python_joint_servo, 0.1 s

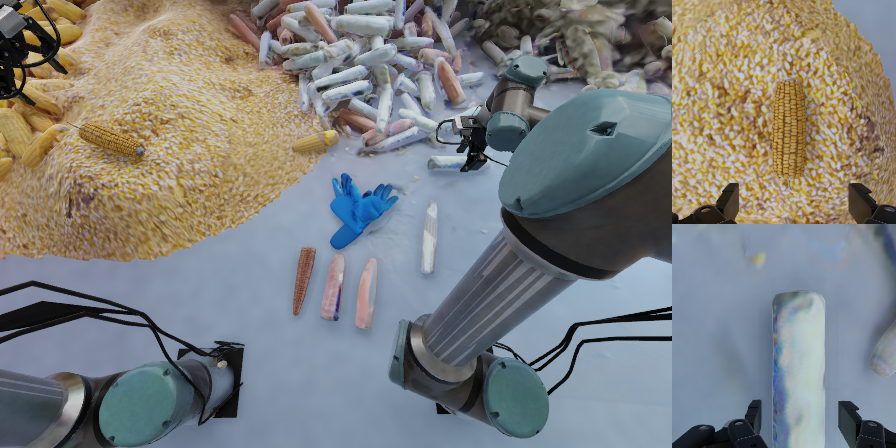R joints 68 -65 103 -129 -90 68, 595 -403 37, 0 0 -100, 100 0 0, 65. L joints 102 -74 72 -90 -87 -58, 575 579 321, 2 7 -100, -94 34 1, 88. Camera 93 0 753, 38 -2 -93, -1 -100 1
right.servo_j([1.188, -1.126, 1.800, -2.244, -1.575, 1.187])
right.gripper.move(0.065)
left.servo_j([1.778, -1.290, 1.263, -1.579, -1.512, -1.010])
left.gripper.move(0.088)

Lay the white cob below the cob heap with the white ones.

right.servo_j([1.189, -1.102, 1.815, -2.279, -1.575, 1.188])
left.gripper.move(0.087)
